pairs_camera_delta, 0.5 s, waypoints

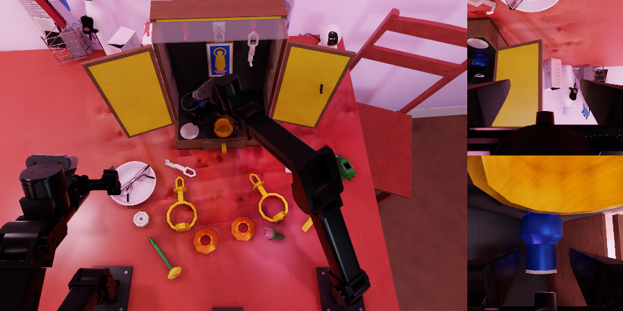R -108 -173 901, -66 -30 69, -66 68 -34, 55. L -325 33 680, -2 -42 91, -100 -1 -3, 86. Camera 861, 2 -43 -90

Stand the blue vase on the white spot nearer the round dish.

R: position x=+1 y=-2 z=-1 rotation rx=+0.2 ry=+0.0 rz=+0.5 grip=-55 | L: position x=+0 y=+0 z=+0 grip=+1
